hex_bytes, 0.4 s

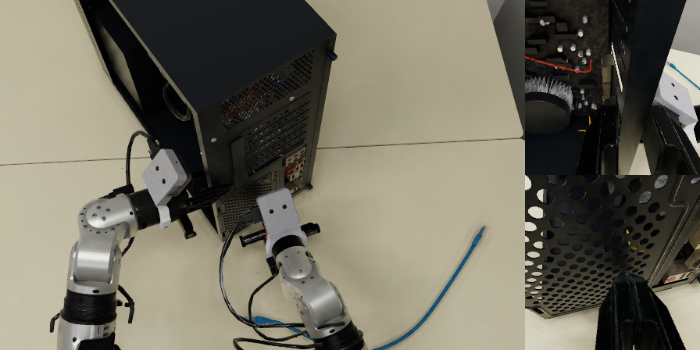R 6 859 352, -30 47 83, 94 -3 35, 0. L -54 717 331, 86 24 45, 47 -5 -88, 15. Camera 938, 0 90 43, 100 0 0

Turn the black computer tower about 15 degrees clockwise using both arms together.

8047947E882A8087DBFFF7ED7E97AC7CC7FC810FFF
